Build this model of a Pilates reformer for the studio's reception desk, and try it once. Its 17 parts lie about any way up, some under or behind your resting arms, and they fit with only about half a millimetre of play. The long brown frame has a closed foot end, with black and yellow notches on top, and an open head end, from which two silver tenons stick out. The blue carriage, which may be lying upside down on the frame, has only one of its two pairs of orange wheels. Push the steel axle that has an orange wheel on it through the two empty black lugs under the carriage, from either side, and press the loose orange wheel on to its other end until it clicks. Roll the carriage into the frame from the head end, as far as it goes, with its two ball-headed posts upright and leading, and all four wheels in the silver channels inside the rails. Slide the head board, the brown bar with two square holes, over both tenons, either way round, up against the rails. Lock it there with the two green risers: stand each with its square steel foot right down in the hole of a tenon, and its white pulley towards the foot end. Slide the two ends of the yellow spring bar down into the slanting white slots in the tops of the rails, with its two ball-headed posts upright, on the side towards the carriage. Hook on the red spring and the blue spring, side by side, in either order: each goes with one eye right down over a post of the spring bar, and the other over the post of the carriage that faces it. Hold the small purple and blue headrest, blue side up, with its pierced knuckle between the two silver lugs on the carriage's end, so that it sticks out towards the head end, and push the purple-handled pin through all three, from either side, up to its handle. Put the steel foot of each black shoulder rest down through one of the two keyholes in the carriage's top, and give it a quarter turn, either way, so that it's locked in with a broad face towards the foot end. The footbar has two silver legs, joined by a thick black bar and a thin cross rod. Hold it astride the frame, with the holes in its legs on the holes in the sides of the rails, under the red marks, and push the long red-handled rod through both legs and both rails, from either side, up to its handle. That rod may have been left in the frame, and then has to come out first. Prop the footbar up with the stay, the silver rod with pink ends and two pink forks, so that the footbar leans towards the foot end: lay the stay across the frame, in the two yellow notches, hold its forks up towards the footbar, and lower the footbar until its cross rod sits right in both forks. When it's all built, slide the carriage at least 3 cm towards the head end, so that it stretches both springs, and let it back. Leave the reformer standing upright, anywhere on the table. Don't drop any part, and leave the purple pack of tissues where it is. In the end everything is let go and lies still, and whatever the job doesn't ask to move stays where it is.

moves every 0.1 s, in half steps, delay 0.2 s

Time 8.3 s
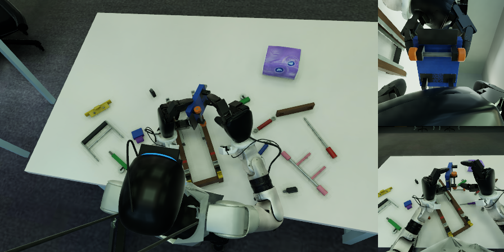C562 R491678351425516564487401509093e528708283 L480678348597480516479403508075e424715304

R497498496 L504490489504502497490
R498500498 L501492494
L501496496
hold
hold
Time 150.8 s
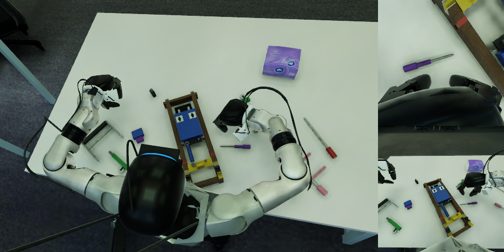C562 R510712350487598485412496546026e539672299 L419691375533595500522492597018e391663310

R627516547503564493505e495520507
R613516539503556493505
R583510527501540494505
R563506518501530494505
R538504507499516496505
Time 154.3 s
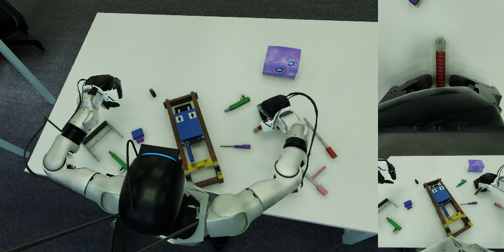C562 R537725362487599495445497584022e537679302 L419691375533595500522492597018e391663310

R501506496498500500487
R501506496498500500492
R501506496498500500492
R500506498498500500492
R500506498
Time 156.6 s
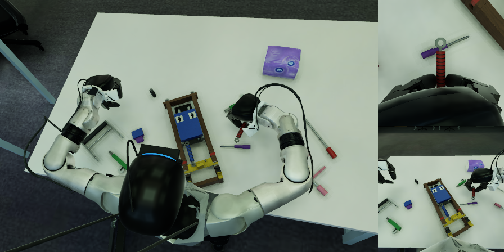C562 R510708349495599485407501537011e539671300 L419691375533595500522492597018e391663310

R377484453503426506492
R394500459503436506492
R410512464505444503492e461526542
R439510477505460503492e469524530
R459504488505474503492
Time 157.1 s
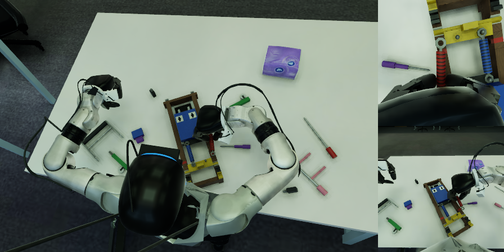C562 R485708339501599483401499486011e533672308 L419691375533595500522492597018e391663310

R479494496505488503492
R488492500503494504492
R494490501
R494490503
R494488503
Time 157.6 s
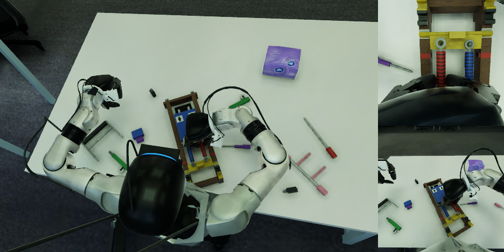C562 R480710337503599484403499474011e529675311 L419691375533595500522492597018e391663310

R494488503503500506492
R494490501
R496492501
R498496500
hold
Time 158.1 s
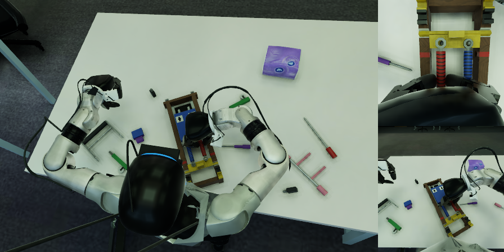C562 R480709337502599485403498474011e529675311 L419691375533595500522492597018e391663310

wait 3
R500500500502498500492
R498504500
R498506500
R500510500
R500512498
R500512498
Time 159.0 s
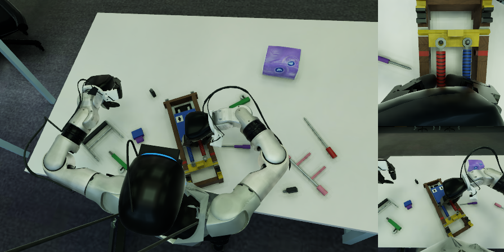C562 R479709338501599486404497474011e529675311 L419691375533595500522492597018e391663310

R500510498
R500510500
R500510498
R500510498
R500510498
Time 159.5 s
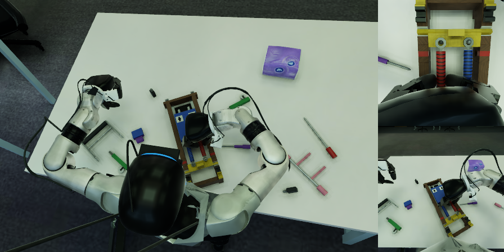C562 R479710338501599486404497474011e529676311 L419691375533595500522492597018e391663310

R500510498
R500510498
R500512500
R500512500
R500512500
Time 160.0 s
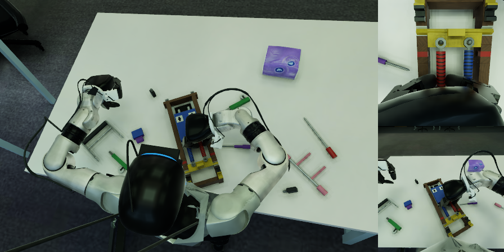C562 R479712337501599486404497473011e529677311 L419691375533595500522492597018e391663310

R500512500
R500512500
R500512500
R500510500
R500508500
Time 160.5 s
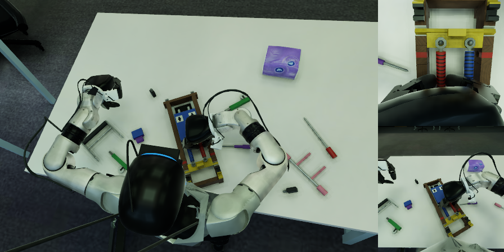C562 R479713337501599486404497473011e529678311 L419691375533595500522492597018e391663310

R500508500
R500508500
R502508500
R500500500500500500492
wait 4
R502502500
R502504502500502498492
R502504502
R502504502
R504504501
R504504501500504498492
R504504499
R504506499
R504506499
R504506497
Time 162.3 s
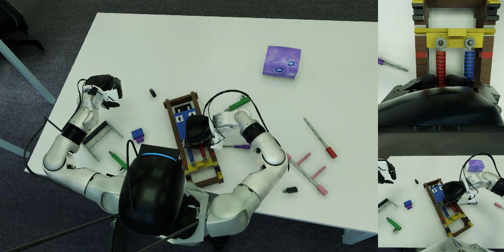C562 R479713337500599487404497473011e529678311 L419691375533595500522492597018e391663310

R502506498
R502506498499498496492
R500508498
R500508498500496498492
R498508498
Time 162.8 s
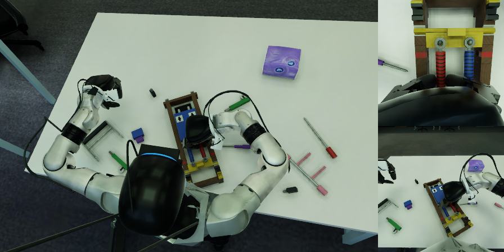C562 R479713337500599487404497474011e529678310 L419691375533595500522492597018e391663310

R498508500
R500508500
R500500500500500500492
hold
hold
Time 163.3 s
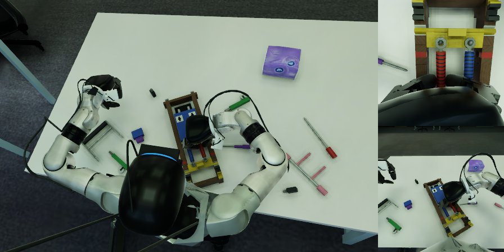C562 R479713337500599487404496472011e529678311 L419691375533595500522492597018e391663310

hold
R500502502
R500504502
R502506500499502496492
R502508500
R502508500
R502508502
R502508500
R502508500
R502508500
R502508502
R502508500
R502508500
R502508500
R502508502
R502506502
R502504502
R500504502
R502506502
R502506502
R504506501500504498492
R504506499
R504506499
R504508499
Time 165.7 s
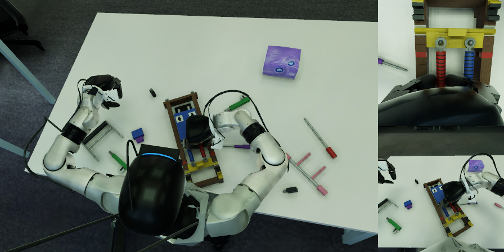C562 R479713337500599487404496473011e529678311 L419691375533595500522492597019e391663310

R504508499
R502508498
R500508498499500496492
R500508498497498496492
R500508498497496496492
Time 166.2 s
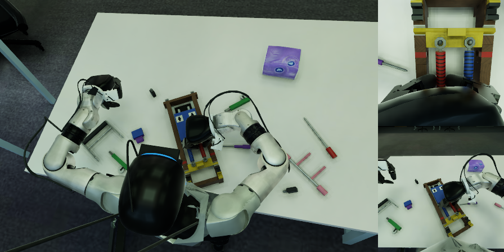C562 R479713337500599487404496474011e529678310 L419691375533595500522492597019e391663310

R500508500497496496492
R500508500
R500508502
R500508502
R502508502
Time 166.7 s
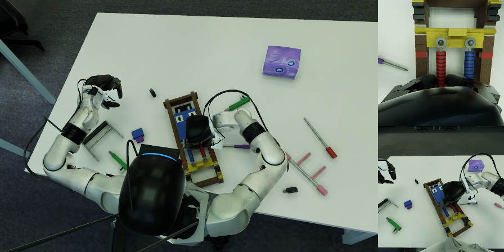C562 R479713337500599487404496472011e529678311 L419691375533595500522492597019e391663310

R502508500500504498492
R502508500
R502508500
R502508502
R502508502
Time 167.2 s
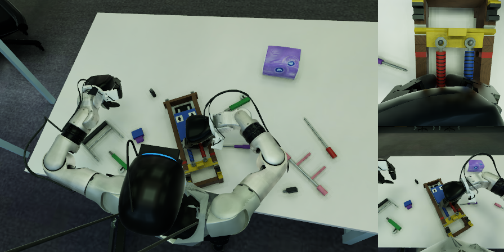C562 R479713337499599487404496472011e529678311 L419691375533595500522492597019e391663310

R502508502
R502508500
R502508500
R502508500
R502508500
R502508500
R502508500
R502508500
R502508500
R502508500
R502508500
R502508500
R502508500
R502508500
R502508500
R502508500
R502504500
R502502500
R502496500
R502490500
R502486500
R500484498
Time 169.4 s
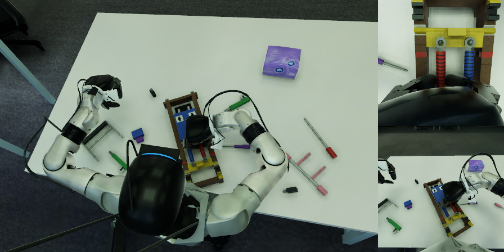C562 R479713338500599487404497473011e529678311 L419691375533595500522492597019e391663310

R497484496
R497484496
R500488498
R499492496
R497494496
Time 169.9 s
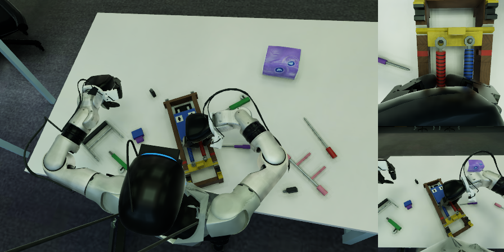C562 R479711338501599486403498475011e529677311 L419691375533595500522492597019e391663310

R499494496
R500494498
R498494498
R498496498
hold
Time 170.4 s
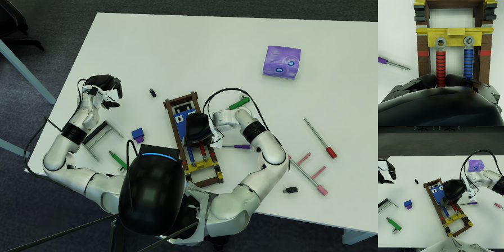C562 R479711338501599486403498474011e529677311 L419691375533595500522492597019e391663310

hold
hold
R500500500502500500492
R500500500506500499492
R500500500508500498492
R502502502508502500492
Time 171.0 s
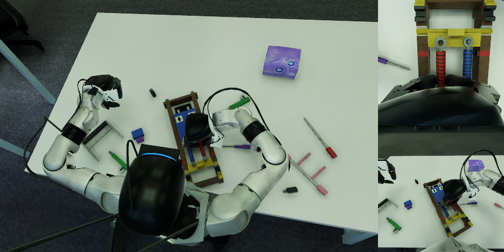C562 R479710337501599487404497473011e529677311 L419691375533595500522492597019e391663310

R502504502508502500492
R502506502508502500492
R500506502506502501492
R501508504
R500510502
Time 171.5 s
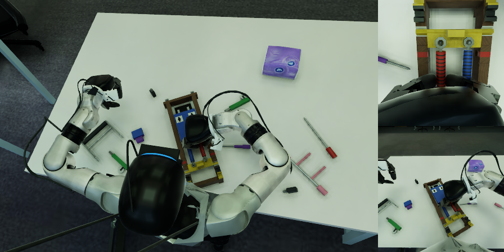C562 R479711337500600492404498474011e531677310 L419691375533595500522492597019e391663310

R500510502
R500510502
R500508502
R500508502
R500510502
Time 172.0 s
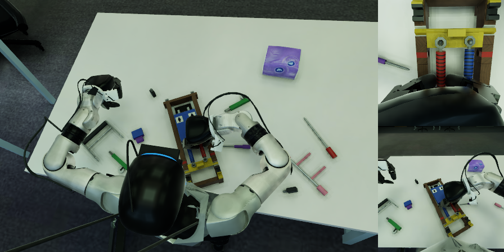C562 R479712337500600492403498474011e531678309 L419691375533595500522492597019e391663310

R500510502
R500512502
R500510502
R500508502
R500506502
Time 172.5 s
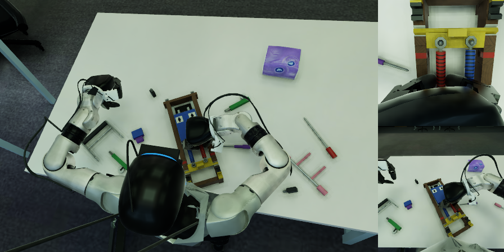C562 R479713337500600492403498474011e531679309 L419691375533595500522492597019e391663310

R500506502
R500506502
R500506502
R500506502
R500500500
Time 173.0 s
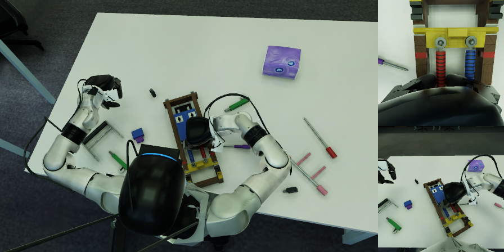C562 R479714337500600492404498474011e531679309 L419691375533595500522492597019e391663310

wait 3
R500502502
R501502504
R501502506
R501502504
R503502504500502500492
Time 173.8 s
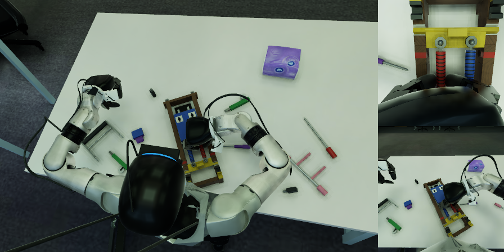C562 R479714337500600493404498474011e531679309 L419691375533595500522492597019e391663310

R502502502500504500492
R504502499
R504504501
R502504500
R502504500
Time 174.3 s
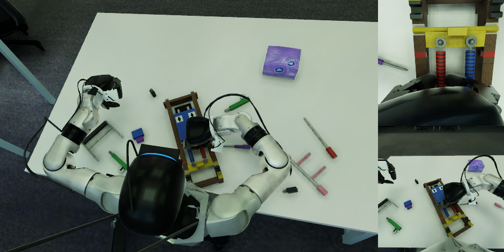C562 R479714337499600492403498475011e531679309 L419691375533595500522492597019e391663310

hold
R500504498500498500492
R498504500
R498504500500496500492
R498504500
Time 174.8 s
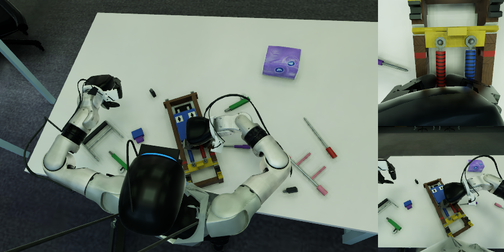C562 R479714337499600492403497475011e531679309 L419691375533595500522492597019e391663310

R498504502
R498504502
R501504504
hold
R502502502502502498492
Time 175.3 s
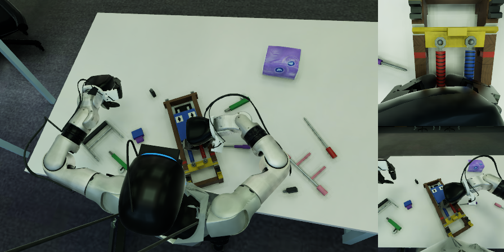C562 R479714337499600492404497474011e530679309 L419691375533595500522492597019e391663310

hold
R503502504
R503504504
R503504504
R503502504
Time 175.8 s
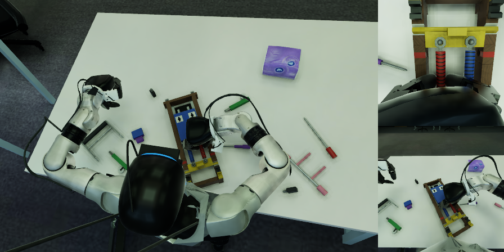C562 R479714337499600492403497474011e531679309 L419691375533595500522492597019e391663310

R502502502
R502504502
R503502504
R503504504
R503504504
R502502502
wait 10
R502502502500500498518
R502502502500500498518
R502502500500500498514
R500500498502498500509
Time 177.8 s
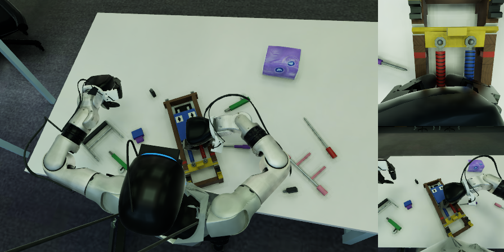C562 R479714338500600492403498475013e531679309 L419691375533595500522492597019e391663310

R497498496502498500508
R500498498500498500507
R500498500500500502506
R500500500500500502506
R500498500500500500505
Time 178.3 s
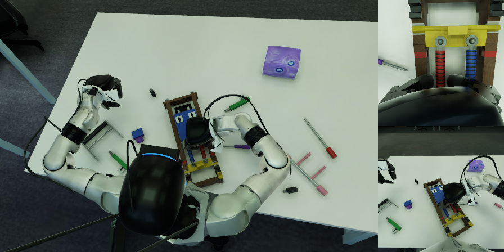C562 R479714338500600493403498475018e531679309 L419691375533595500522492597019e391663310

R500500500500500500505
R500500500500500500505
R500500500500500500505
R500476502500500500505 L503508495500510500540
R500452502500500500505 L506518489498522500540
R518454501493526507513 L514538477498546498532
R534472497486552513513 L519548470497562494521
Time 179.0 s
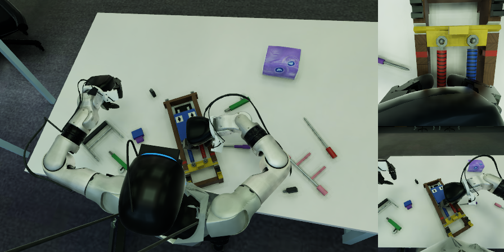C562 R480711338501600494403500475018e532678307 L419692374532595498527493596038e391664309

R547492499485572515511 L524556465497572494514
R543498500485576517509 L527556462498574492510
R545506501487578517507 L525558461499574494507
R545506503487578517506 L521560459497574496506
R548506505489576516506 L517552464497566496505
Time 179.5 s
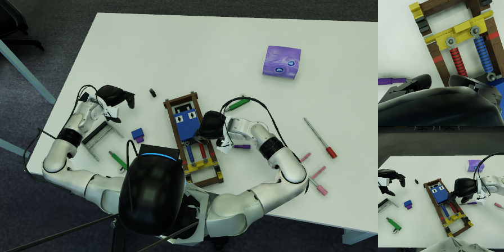C562 R490710338490598486402493519025e540676297 L424703365530594482565493575053e390666308

R550506505489576516506 L512546467495556497505
R552508504489578516505 L508530476498538498505
R552508504487580515505 L507522482498528498505
R552510506487580515505e506502466 L502510491500514498505
R556512505487580515505e503506473 L503504495500506498505
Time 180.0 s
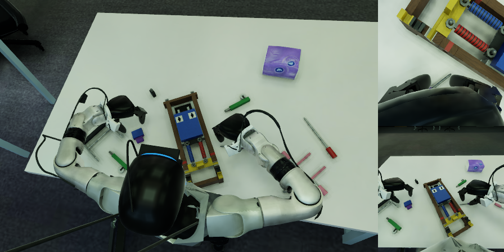C562 R503712338469594487435489575026e545675284 L426713356520593469591494540054e392673313

R560510507488580512505 L500498498500500498505
R562506506490580510505 L504498499499500496505
R556508504490570510505 L502498500499500496505
R551510500489562508505 L504498499499500496505
R537508501493544505505 L504498499
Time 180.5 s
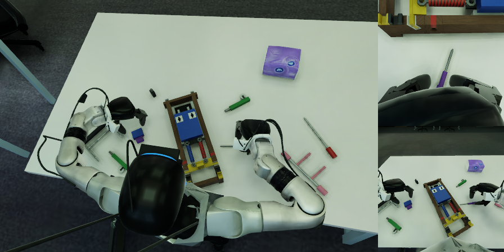C562 R513715339456590498483494598026e545675280 L426714356519593469592494538054e393674314

R525506501496532503505 L504498499
R516504501498516500505
R510502500500508498505
R506502501502502498505
R506502501502502498505
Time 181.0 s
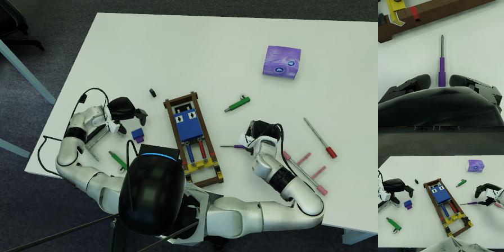C562 R519716339452588505509499600026e545676280 L426714355521593469592492538054e393674314

R506502501502502498505
R504500501502502498505
R504500501502502498505
R504500501502500498505
R502500502502500498505
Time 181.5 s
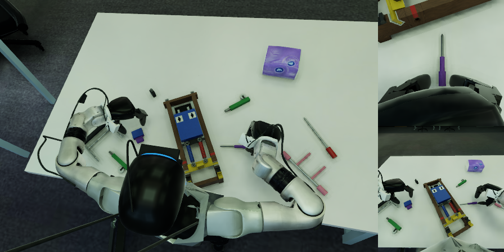C562 R519716339453588506510499599026e545676280 L426714355521593469592492538054e393674314

R500498502502500498505
R502500500500500498505
R500500500500500500505
R498498502500498500505
R500500500500500500505
